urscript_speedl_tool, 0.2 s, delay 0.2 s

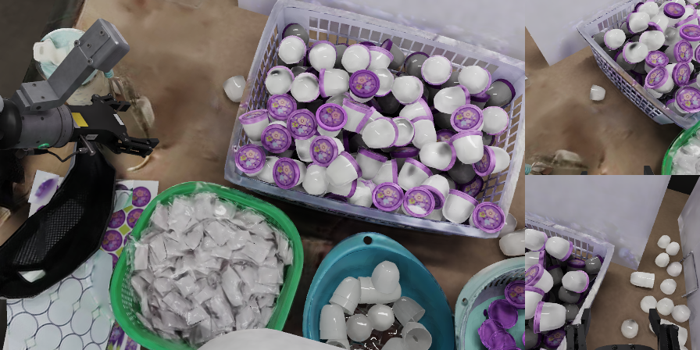R 455 679 265, 0 57 82, 100 -4 3, 70. L -189 712 327, 48 80 36, 59 1 -81, 70. Camera 900, 0 94 33, 100 0 0

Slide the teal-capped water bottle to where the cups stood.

speedl(in_tool([0.000, 0.000, 0.000, 0.00, 0.00, 0.00]), a=5) # right
rq_move(0) # right
speedl(in_tool([-0.091, -0.090, -0.015, -0.02, 0.13, 0.02]), a=5) # left
rq_move(0) # left
